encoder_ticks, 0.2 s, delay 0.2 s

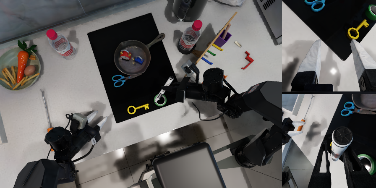R joints 22 97 -22 -59 27 28, 329 -113 157, 52 76 -38, 37 -61 -71, 14. L joints -11 105 -19 -63 -38 12, 329 154 101, 45 -75 -48, -74 -61 27, 37. Camera 230 24 906, 15 -6 -99, -38 -93 0
2295,3157,1793,1374,2359,2368,14,1918,3248,1834,1332,1614,2184,37

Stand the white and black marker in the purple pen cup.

2191,3027,1827,1501,2422,2276,0,1991,3212,1896,1328,1644,2194,42
